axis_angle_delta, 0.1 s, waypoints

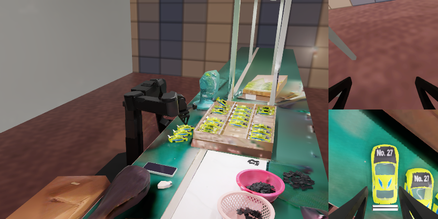R 427 -75 58, 17 13 -98, 58 -81 0, 47. L 610 263 -228, 84 8 -53, 1 -99 -12, 99. Base. Camera 945 -1833 815, -33 88 -34, 93 35 0

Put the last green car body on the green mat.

right position: -0.1 -1.1 6.5; rotation: 0.49 -0.84 -0.25 2.4; gripper: 4.9
left position: 0.0 0.0 0.0
base: 0.0 0.0 0.0
